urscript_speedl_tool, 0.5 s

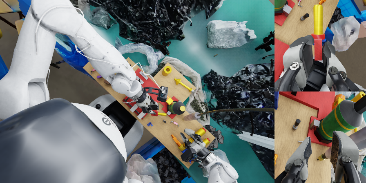R 249 787 -150, -59 40 70, 52 -47 71, 29. L 85 740 -38, 57 59 -56, -23 -55 -81, 11. Camera 985, 0 100 8, 100 0 0

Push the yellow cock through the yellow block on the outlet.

speedl(in_tool([0.073, -0.013, 0.108, -0.20, -0.05, -0.42]), a=5) # right
rq_move(195) # right
speedl(in_tool([0.019, 0.012, -0.031, -0.15, 0.31, -0.36]), a=5) # left
rq_move(255) # left
